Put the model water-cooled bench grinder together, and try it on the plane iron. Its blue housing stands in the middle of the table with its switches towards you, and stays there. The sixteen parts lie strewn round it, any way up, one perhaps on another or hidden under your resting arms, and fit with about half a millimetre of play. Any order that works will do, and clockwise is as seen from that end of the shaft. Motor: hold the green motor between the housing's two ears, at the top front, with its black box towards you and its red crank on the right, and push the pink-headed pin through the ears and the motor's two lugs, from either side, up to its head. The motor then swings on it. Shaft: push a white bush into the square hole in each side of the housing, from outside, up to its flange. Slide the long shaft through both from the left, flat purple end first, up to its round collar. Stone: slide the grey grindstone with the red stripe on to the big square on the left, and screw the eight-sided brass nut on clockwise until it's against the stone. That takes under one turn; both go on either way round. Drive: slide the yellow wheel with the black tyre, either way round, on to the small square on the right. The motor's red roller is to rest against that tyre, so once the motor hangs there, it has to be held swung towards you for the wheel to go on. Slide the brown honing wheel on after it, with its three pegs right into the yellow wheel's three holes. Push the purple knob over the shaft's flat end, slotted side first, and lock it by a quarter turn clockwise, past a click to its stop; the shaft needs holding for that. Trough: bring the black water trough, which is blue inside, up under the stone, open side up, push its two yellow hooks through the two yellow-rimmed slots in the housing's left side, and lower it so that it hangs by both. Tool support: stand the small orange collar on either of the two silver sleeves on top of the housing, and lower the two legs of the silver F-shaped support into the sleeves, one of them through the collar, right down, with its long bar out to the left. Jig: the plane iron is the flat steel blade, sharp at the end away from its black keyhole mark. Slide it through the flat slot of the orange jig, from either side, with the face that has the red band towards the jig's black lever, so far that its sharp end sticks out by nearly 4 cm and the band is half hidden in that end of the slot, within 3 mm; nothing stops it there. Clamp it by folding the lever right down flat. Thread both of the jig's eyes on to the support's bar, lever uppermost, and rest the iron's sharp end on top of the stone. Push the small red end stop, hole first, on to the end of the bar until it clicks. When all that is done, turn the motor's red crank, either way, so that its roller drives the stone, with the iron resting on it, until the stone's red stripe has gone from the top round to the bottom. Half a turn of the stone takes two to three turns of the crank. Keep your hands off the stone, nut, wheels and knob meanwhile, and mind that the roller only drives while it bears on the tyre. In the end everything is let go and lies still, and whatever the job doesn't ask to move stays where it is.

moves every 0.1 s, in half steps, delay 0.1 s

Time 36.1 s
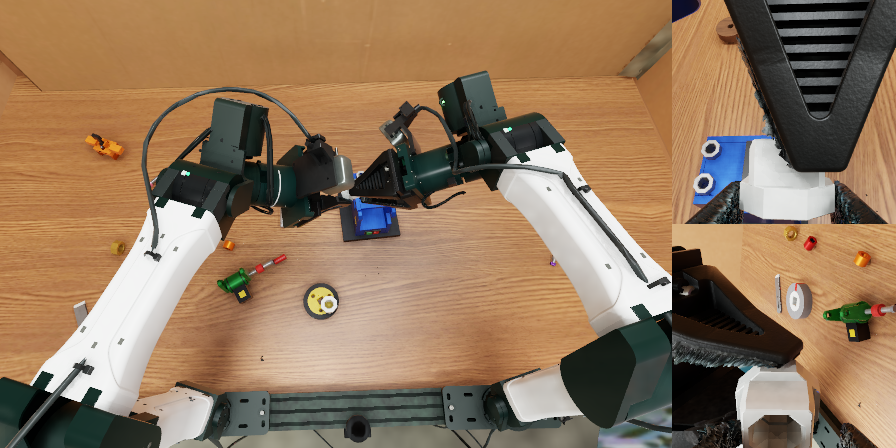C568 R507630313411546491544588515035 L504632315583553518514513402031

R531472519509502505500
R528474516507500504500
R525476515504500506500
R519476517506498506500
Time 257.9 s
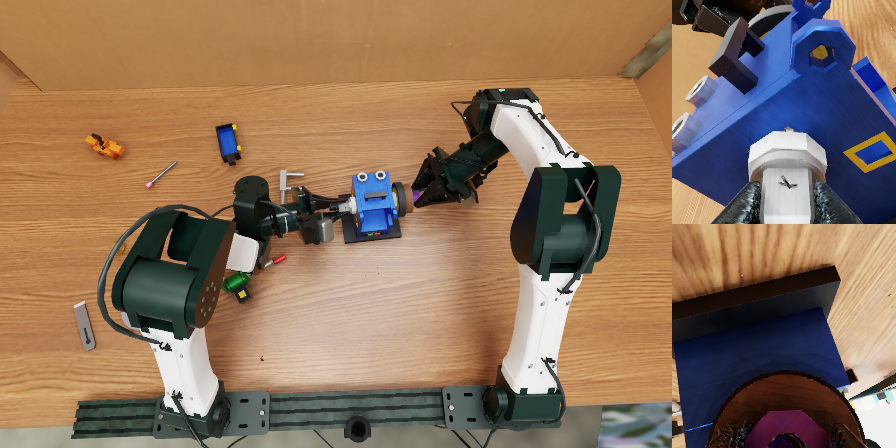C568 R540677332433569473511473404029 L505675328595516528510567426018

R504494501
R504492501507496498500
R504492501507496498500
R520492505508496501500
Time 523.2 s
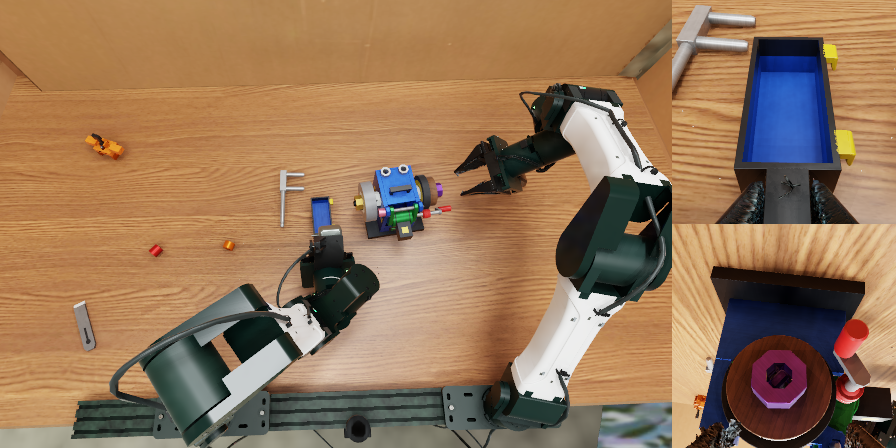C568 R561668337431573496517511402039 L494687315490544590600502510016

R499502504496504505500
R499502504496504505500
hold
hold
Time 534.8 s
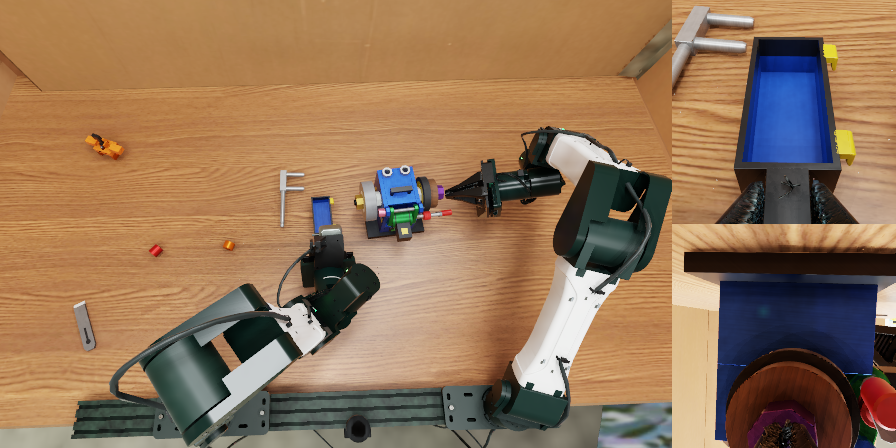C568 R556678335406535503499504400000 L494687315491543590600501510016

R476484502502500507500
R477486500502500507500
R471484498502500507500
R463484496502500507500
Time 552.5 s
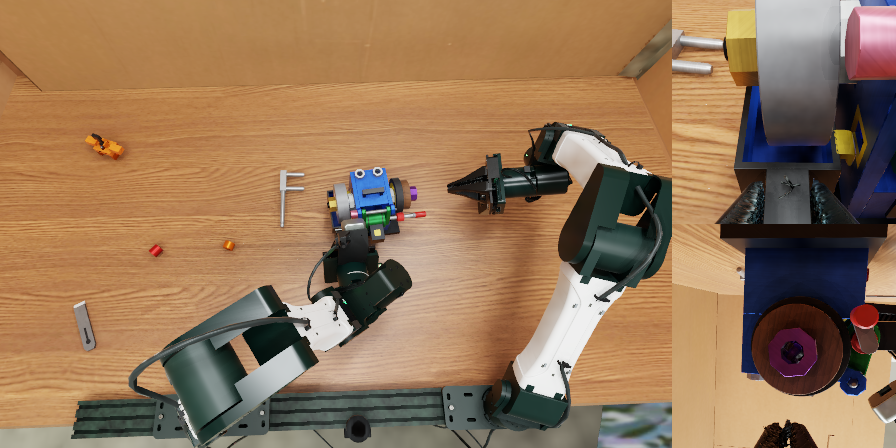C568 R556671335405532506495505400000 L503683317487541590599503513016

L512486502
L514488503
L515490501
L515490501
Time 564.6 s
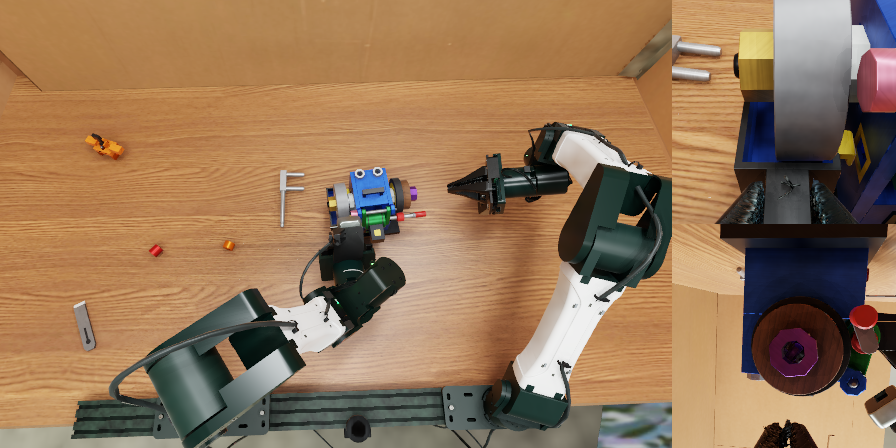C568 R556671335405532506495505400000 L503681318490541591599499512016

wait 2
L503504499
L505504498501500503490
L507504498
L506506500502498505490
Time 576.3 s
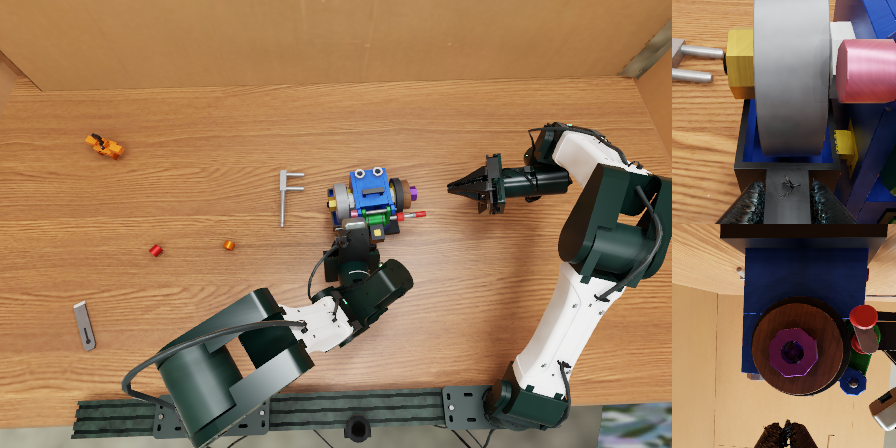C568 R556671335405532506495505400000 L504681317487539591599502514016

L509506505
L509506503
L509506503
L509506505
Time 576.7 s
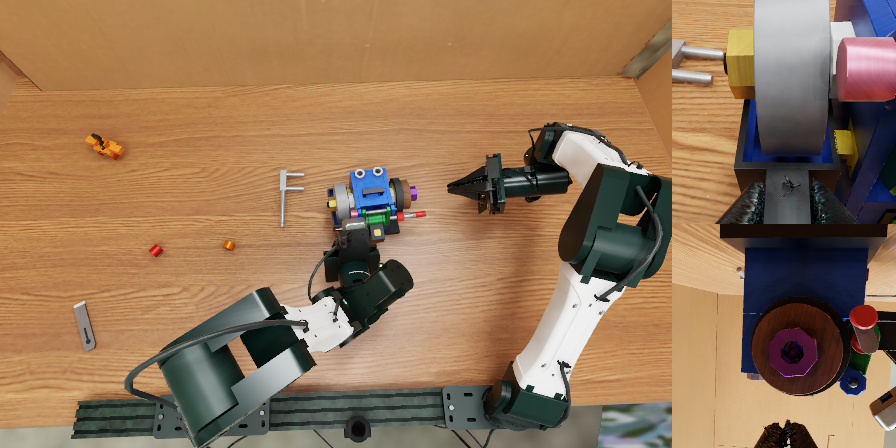C568 R556671335405532506495505400000 L504681317486539591599502514016

L509504505
L509506503
L509504503
L508504503
L509504503
L509504503
L509504503
L509504503
L515504501
L520504498501504496490
L522504499501504496490
L522504497501506496490
L526502498499506496490
L527504496499508496490
L531502496499510496490
L534502495498510495490
L535502495498510495490
L537502496498510495490
L539502497498510495490
L541502497498510493490
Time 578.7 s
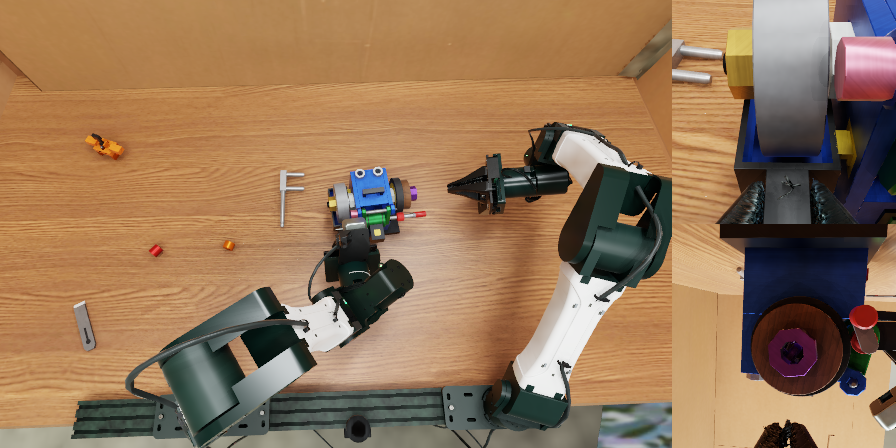C568 R556671335405532506495505400000 L504681317487539591599501514016

L539502497498510493490
L539502497500510494490
L539502497499510496490
L539502497498510495490
L539502497499510496490
L539502497500510494490
L529504495499508497490
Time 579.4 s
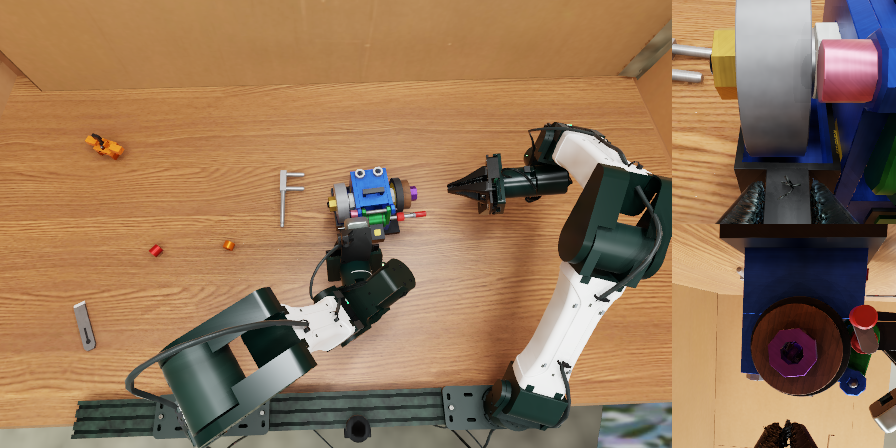C568 R556671335405532506495505400000 L505681318488539591599500513016

L529504495499508497490
L529504495499508496490
L529504495499508496490
L529504495499508497490
L529504495499508497490
L529504495499508496490
L529504495499508496490
L529504495499508497490
L529504495499508497490
L522504499501506498490
L515502501501504498490
L508502501501502498490
L504502501
L499502502500500500490
L495504502
L495506502
L496510501
L496512501
L496516501497500501490
L494518498
L494520498
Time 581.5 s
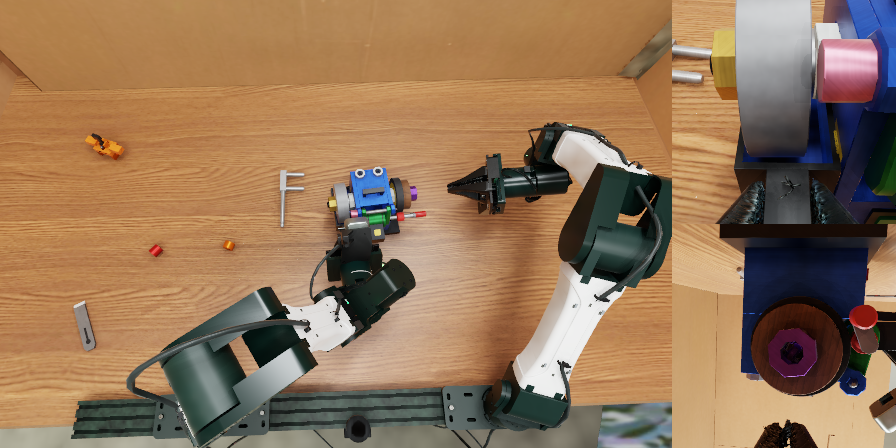C568 R556671335405532506495505400000 L505681318488539591599500513016

L494524498
L494528498497502503490
L494526498
L494526498495502502490
L494526498495502502490
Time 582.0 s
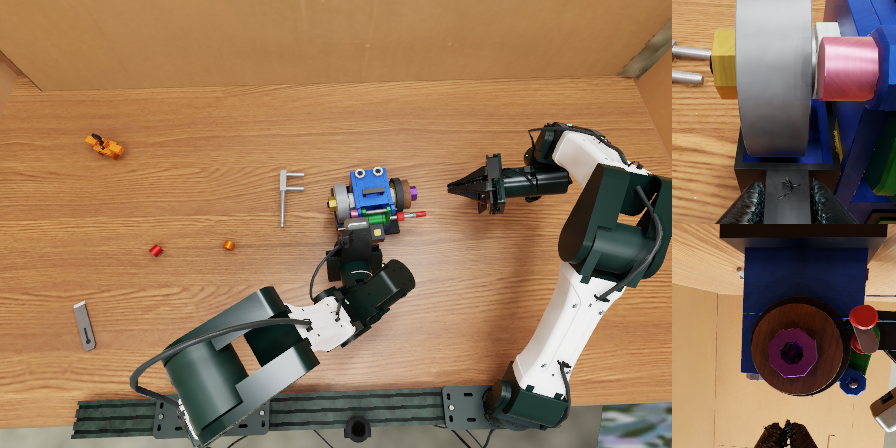C568 R556671335405532506495505400000 L505681318488538592599500513016

L494526498495502502490
L494526498495502502490
L494526498495502502490
L494526498495502502490
L495526496495502502490
L494526498495502502490
L494526498495502502490
L494526498495502502490
L494526498495502502490
L494526498495502502490
L494526498495502502509
L495526496495502502500
L495526496495502502500
L494526498495502502500
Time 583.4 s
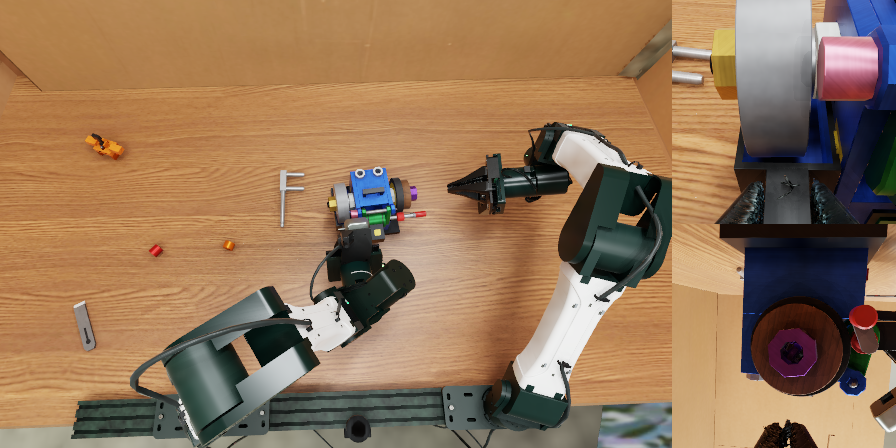C568 R556671335405532506495505400000 L505681318488538592599500513016

L494526498495502502500
L494524498495502502514
L492522497493502502500
L487522495494500504496
L480520495493498508491
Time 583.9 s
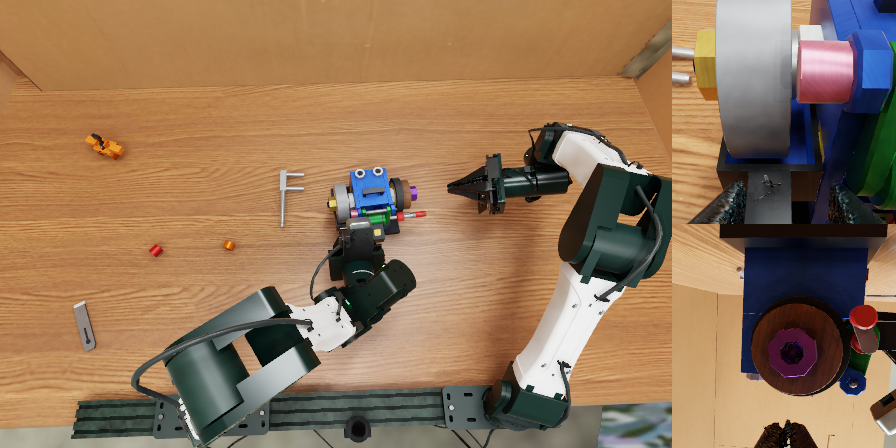C568 R556671335405532506495505400000 L507681318490538592599498512028

L482520496494500506505
L487520495494500504508
L485522495494500506500
L480520495494498506500
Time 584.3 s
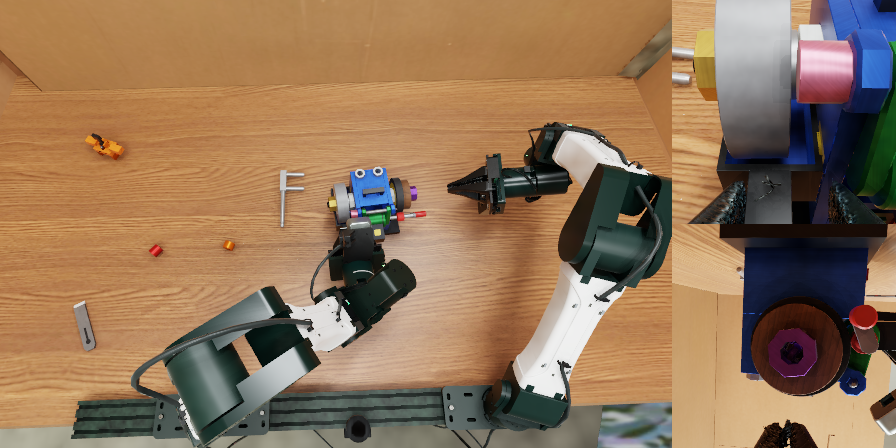C568 R556671335405532506495505400000 L507681318490538592599498511029

L480522495494498506500
L480520495494498506500
L480520495494498506500
L482518496496498505500
L482514496498496506500
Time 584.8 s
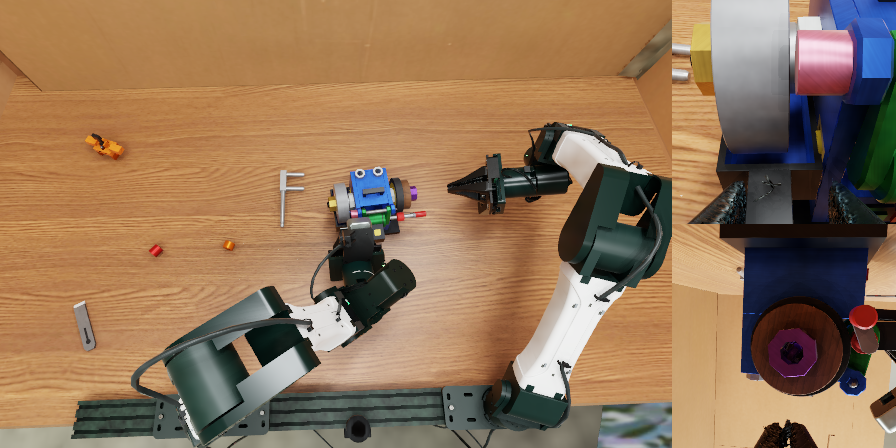C568 R556671335405532506495505400000 L507682318491539591599499511029

L482514496498498506500
L484514497498498506500
L485512495498498506500
L488506498
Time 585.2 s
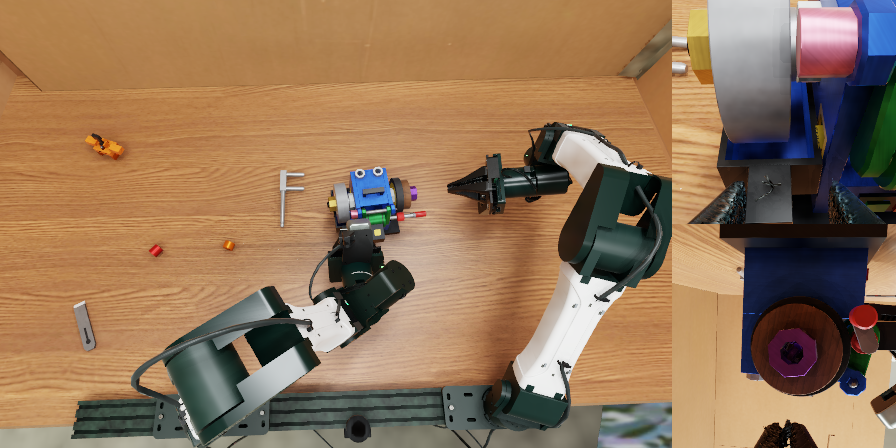C568 R556671335405532506495505400000 L507683317492541591600499509029

L488504498
L489502501501496503500
L489500501
L491500501
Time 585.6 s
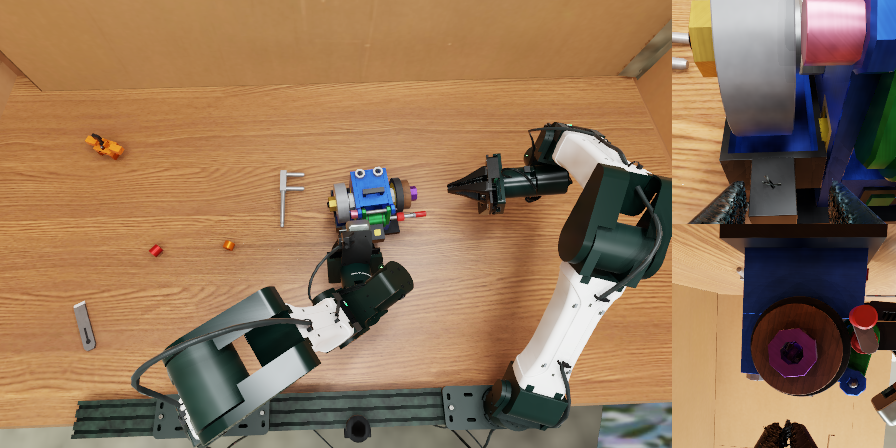C568 R556671335405532506495505400000 L506684317492542591600500509029

L493500502
L493498502
L495500502
L496500501
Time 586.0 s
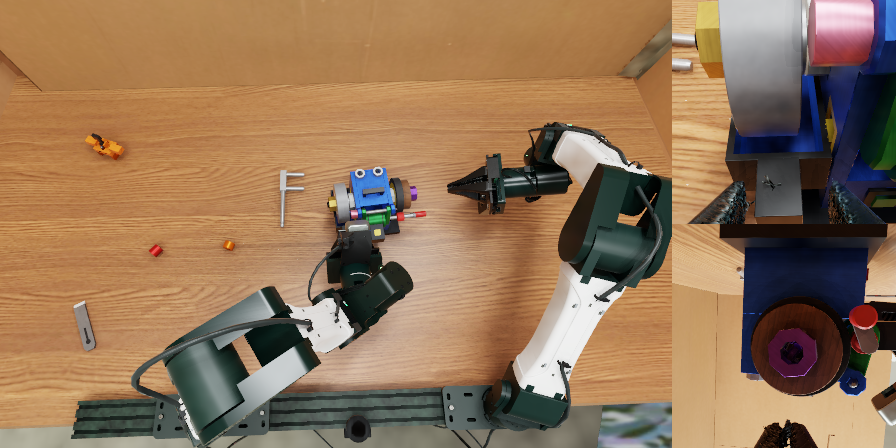C568 R556671335405532506495505400000 L506683317491541591600500510029

hold
hold
hold
L503496486
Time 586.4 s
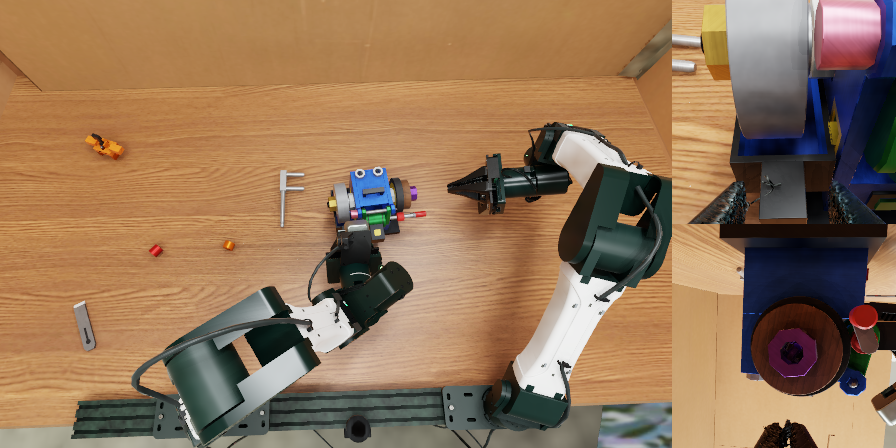C568 R556671335405532506495505400000 L506683317490541591599500511029

L507490473
L507480460
L511468457504502495500
L509458461508502490500
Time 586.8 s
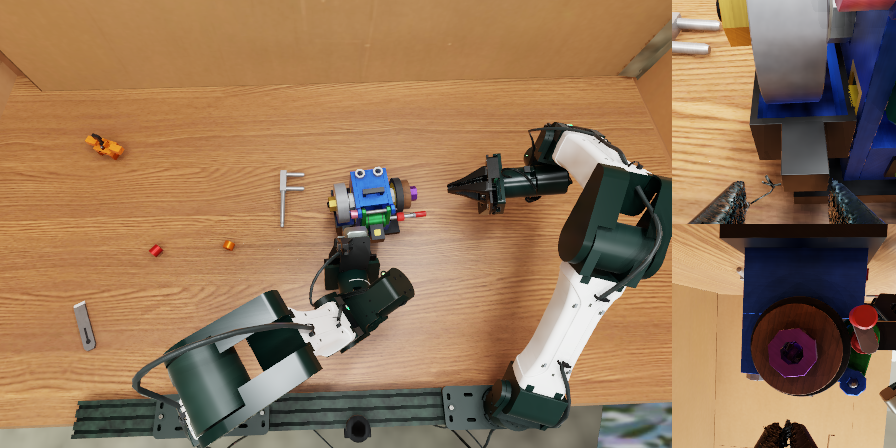C568 R556671335405532506495505400000 L504685313487543589599506511029

L508460477508500488500
L509464480506500489500
L507468479504502493500
L512466479505502491500
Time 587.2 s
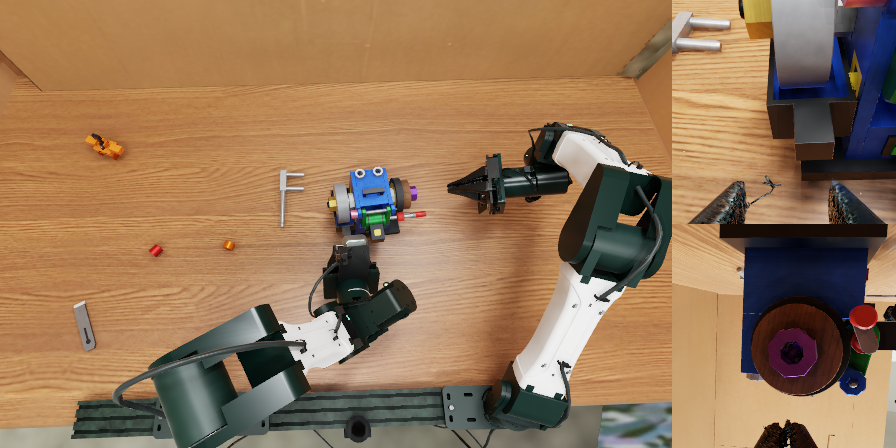C568 R556671335405532506495505400000 L503683309487542590599505512029

L511466480505502491500
L509468480505502491500
L509468480505502491500
L508470482505502491500
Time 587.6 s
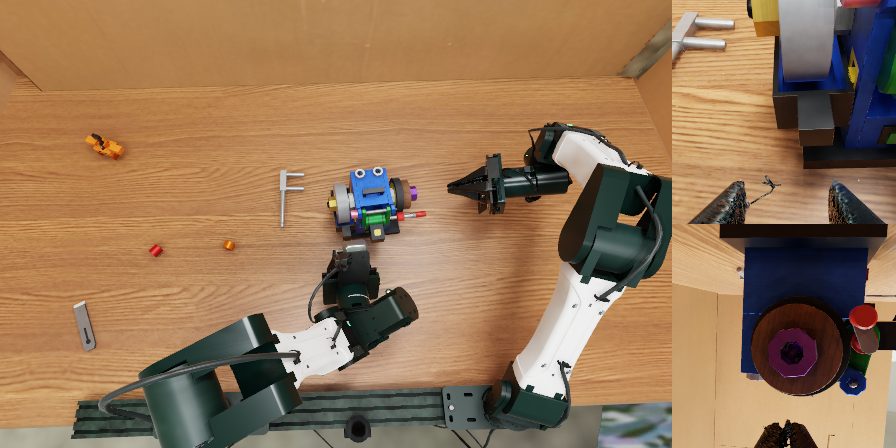C568 R556671335405532506495505400000 L503682306487542590599505512029

L510472489505502491500
L511474493505502491500
L511478493504502493500
L511478493504502495500
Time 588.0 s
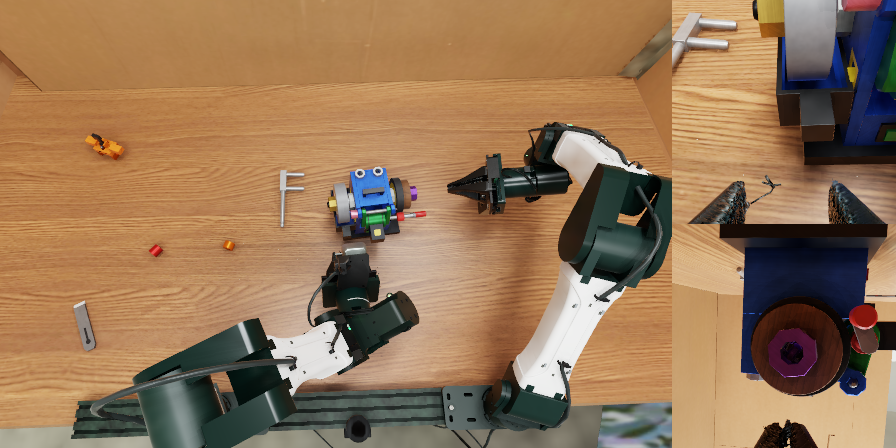C568 R556671335405532506495505400000 L503681305488542590599504512029

L511478493504502495500
L510480497502502494500
L506486500
L504494499
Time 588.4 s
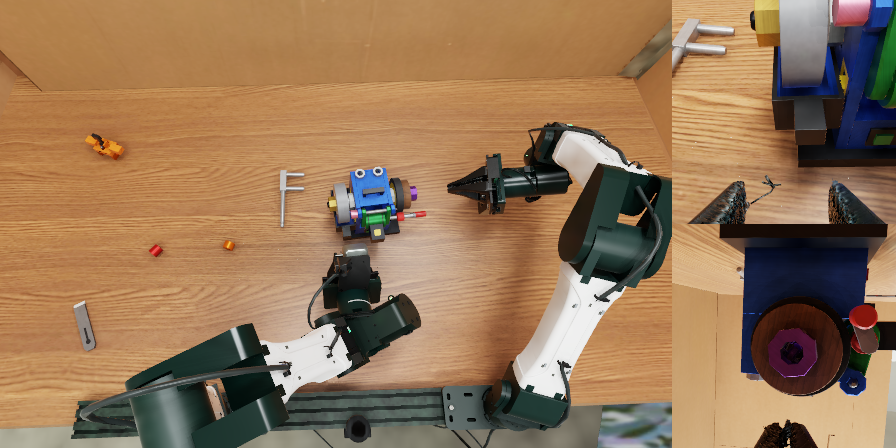C568 R556671335405532506495505400000 L504679304489541591599502511029

L504498499
hold
hold
L504498501
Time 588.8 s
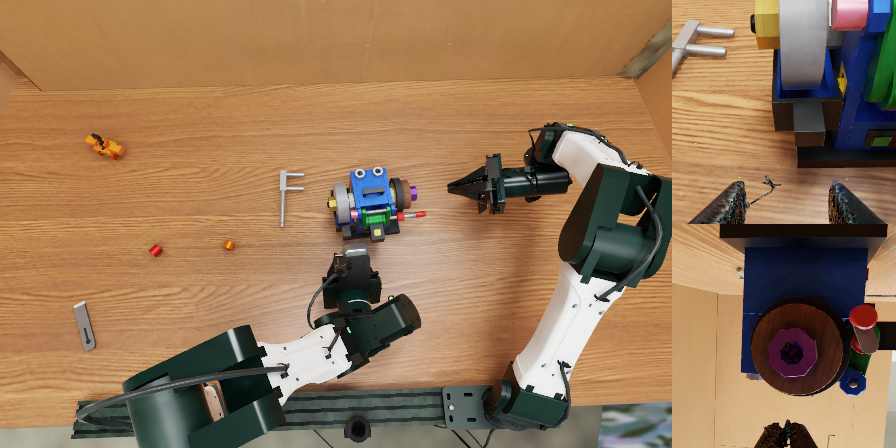C568 R556671335405532506495505400000 L504678304489541591599502511029

L504498501
L504498501
L504498501
L504498501
L504498501
hold
L492494506
L480490510497500501500
L452482511491500508500
L424482512485498514500
L432496506487500514500
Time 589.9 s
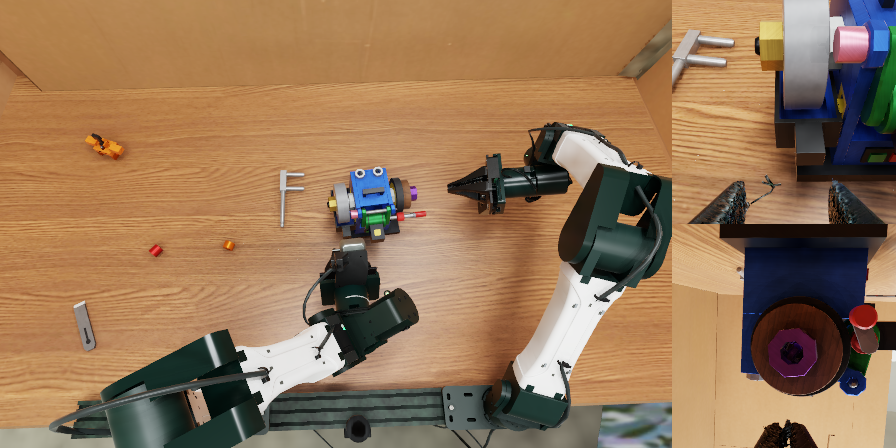C568 R556671335405532506495505400000 L503675305490541591599499511029

L432504502482502515506
L421514496476504521506
L414510498476504519500
L417518501473508518500
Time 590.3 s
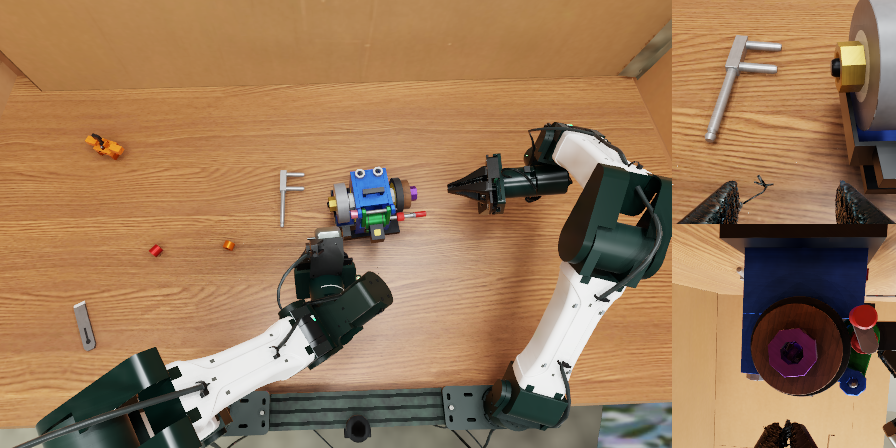C568 R556671335405532506495505400000 L490670307486548587599506513035

L413534502465510522500
L433540498469510521500
L441550501464516517500
L435560503458518517500
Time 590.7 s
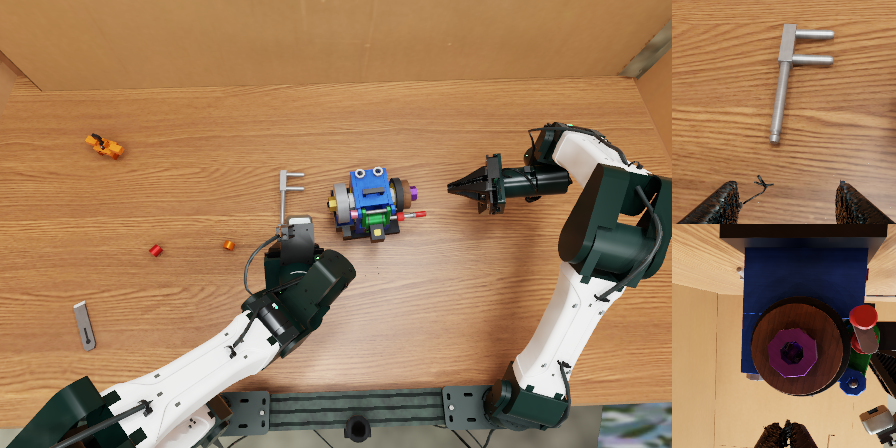C568 R556671335405532506495505400000 L479670309483556581598513512035

L445556500463516515500
L449556495463522510506
L442558495459524507506
L448552493464520507500
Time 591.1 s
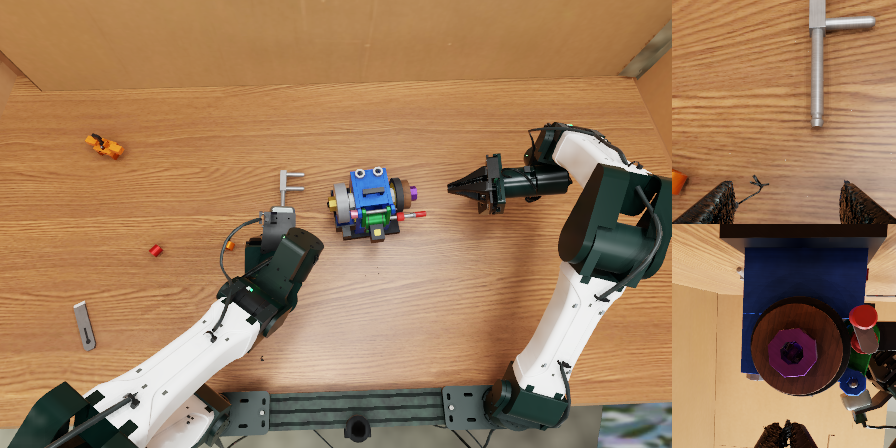C568 R556671335405532506495505400000 L468675311483569570598519505039

L450552487464528500500
L445550487463532496500
L452544486468528495500
L460536480472532488500
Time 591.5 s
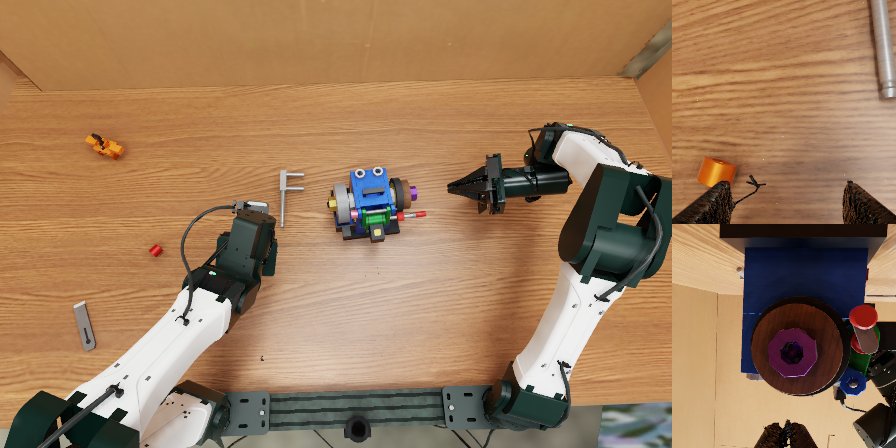C568 R556671335405532506495505400000 L456680312487580559598519496040

L464530481478534484500
L463524485482532483500
L483518488488528485500
L491512489493528485500
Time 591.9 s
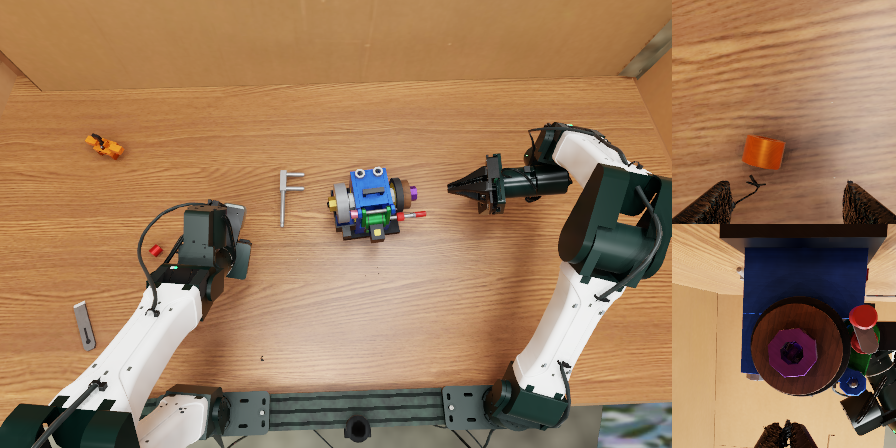C568 R556671335405532506495505400000 L447683310495586551598513487040

L491508490496524486500
L487506494498520487500
L492504493498518487500
L494504494499516489500
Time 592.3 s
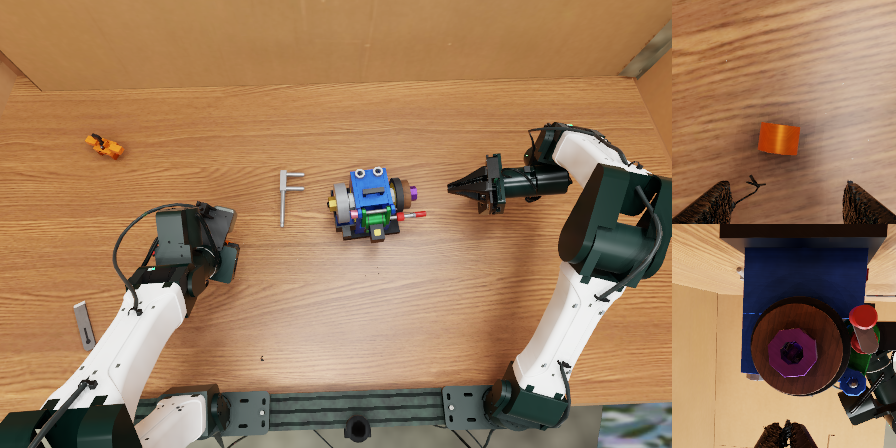C568 R556671335405532506495505400000 L443684308505587548597507478040

L497502497499514489500
L496500499501512490500
L494498500501512490500
L494498500503510491500
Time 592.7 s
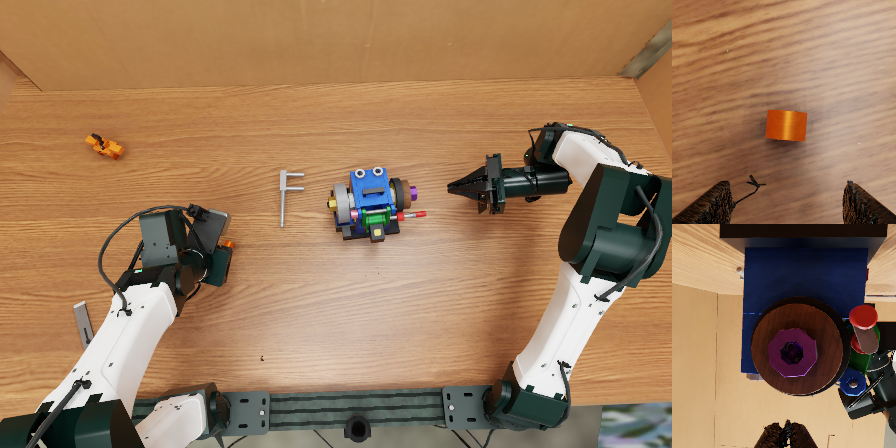C568 R556671335405532506495505400000 L441684307510587548596503474040

L499498502503510492500
L504500501502508494500
L504500501502506494500
L501502503500504494500
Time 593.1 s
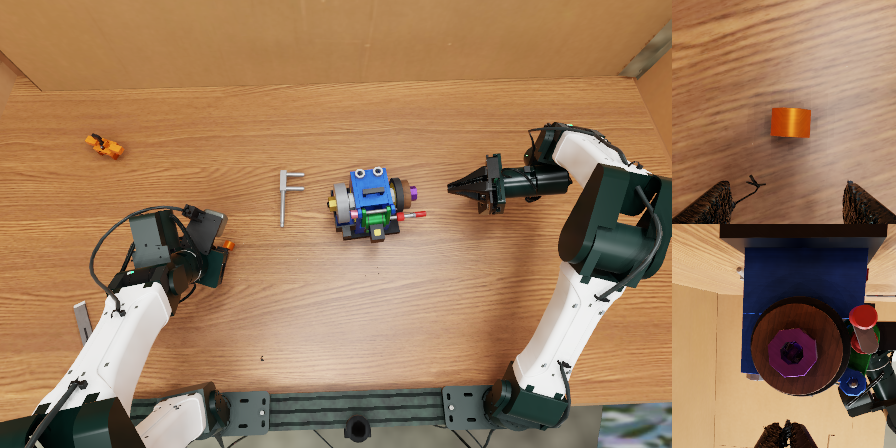C568 R556671335405532506495505400000 L441684307513587548596501471040

L501502503499504496500
hold
L504502501
L502506501
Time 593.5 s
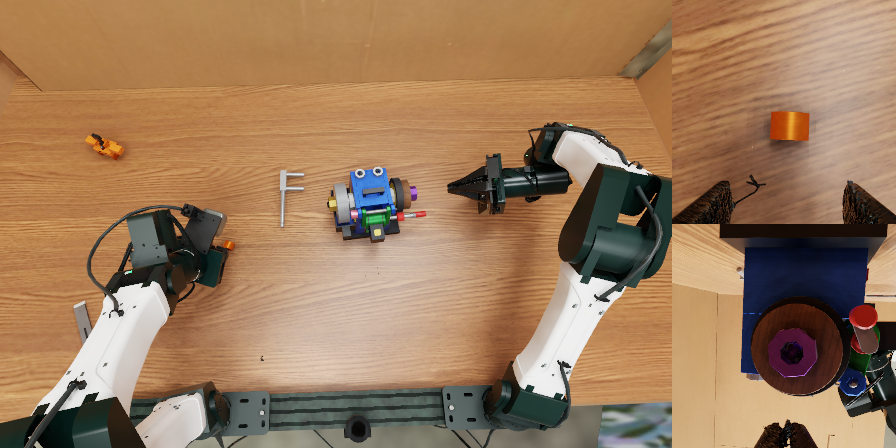C568 R556671335405532506495505400000 L441683307515586549595501470040

L500506500
L500504500
hold
hold
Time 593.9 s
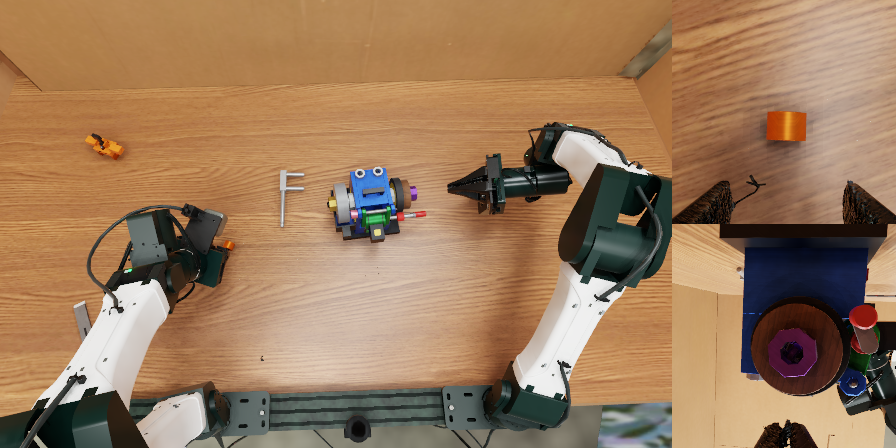C568 R556671335405532506495505400000 L441684307516586548595499469040

hold
L504514506
L508526513500502500500
L511536518500504500500
L512540515
L513530506
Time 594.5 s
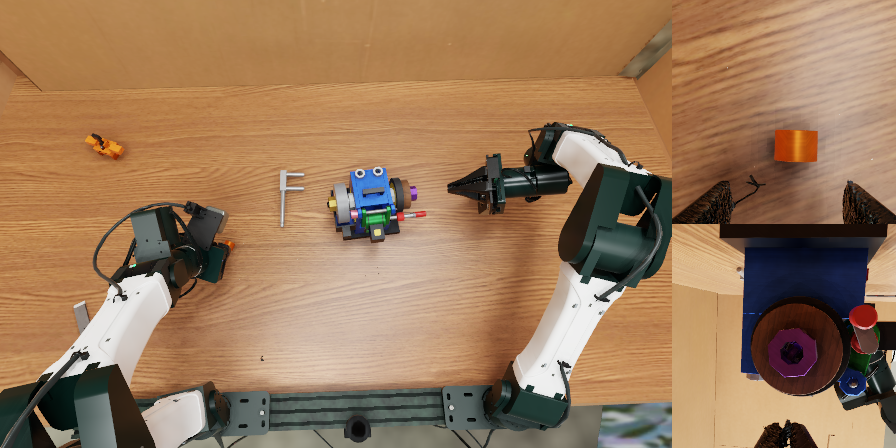C568 R556671335405532506495505400000 L441687310516586548595500469040

L514528503
L511526504
L512528502
L510524495
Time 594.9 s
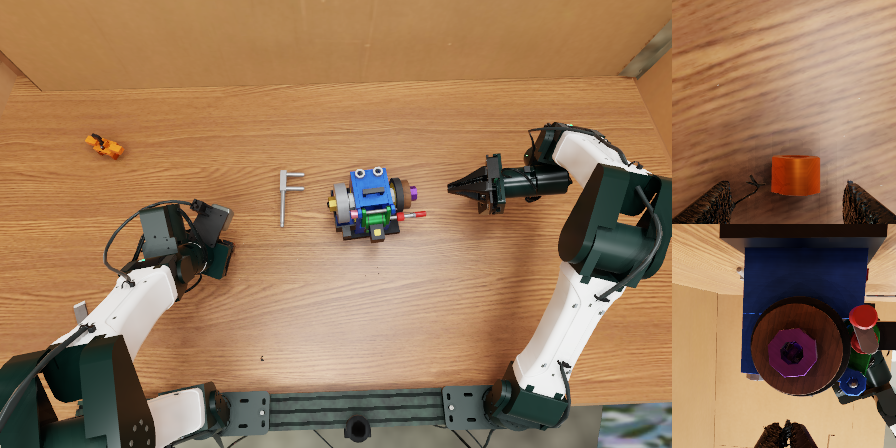C568 R556671335405532506495505400000 L442691313517586549594500467040

L508522494
L508522496
L508526496
L508528496
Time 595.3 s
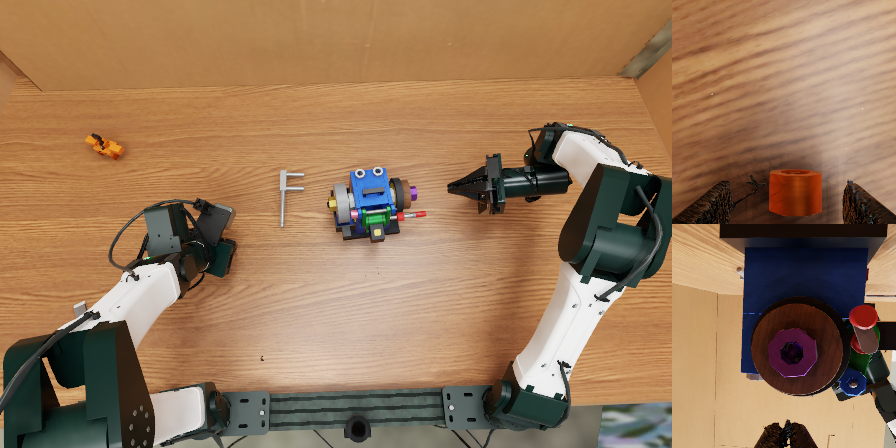C568 R556671335405532506495505400000 L442692314518586549594499467040

L508524494
L507520492
L505514491
L504512489
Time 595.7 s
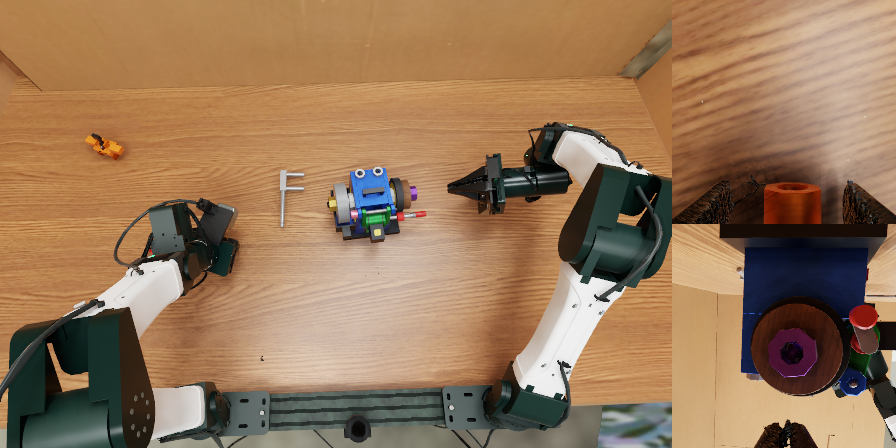C568 R556671335405532506495505400000 L443694315518586548594499467040

L504512489
L504512489
L502512488
L500512487
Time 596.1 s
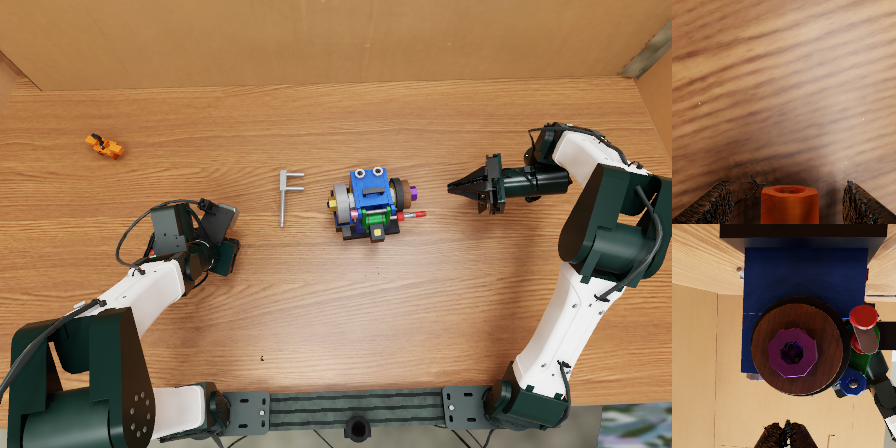C568 R556671335405532506495505400000 L443695315518586549594499467040

L500506494
L499504496
hold
hold
